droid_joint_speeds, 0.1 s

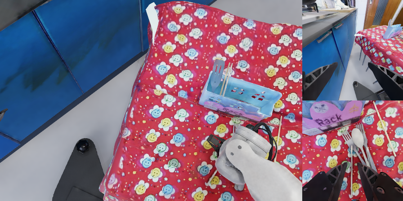R joints -26 -29 -1 -114 140 12 -70, 359 -213 37, 20 -6 -98, -28 -96 0, 29. L joints 130 -76 -150 -123 -9 28 -70, 257 404 158, 77 -30 -56, -37 -93 -1, 82. Camera 158 -62 950, 29 11 -95, 34 -94 0

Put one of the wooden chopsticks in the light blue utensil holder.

[-0.04, -0.01, -0.01, 0.00, -0.04, -0.02, 0.02, 0.73, 0.00, 0.00, 0.00, 0.00, 0.00, 0.00, 0.00, 0.00]
